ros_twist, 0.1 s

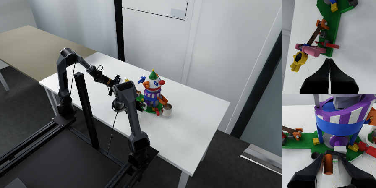R 323 -61 66, 86 -10 -50, -12 -99 0, 26. L 366 143 74, 61 -35 -71, -78 -12 -61, 0. Camera -458 -636 948, 63 45 -63, 59 -81 1

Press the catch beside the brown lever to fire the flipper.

right_twist: {linear: {x: -0.083, y: 0.008, z: 0.044}, angular: {x: 0.00, y: 0.00, z: 0.00}}
right_gripper: {position: 0.026}
left_twist: {linear: {x: 0.000, y: 0.000, z: 0.000}, angular: {x: 0.00, y: 0.00, z: 0.00}}
left_gripper: {position: 0.000}
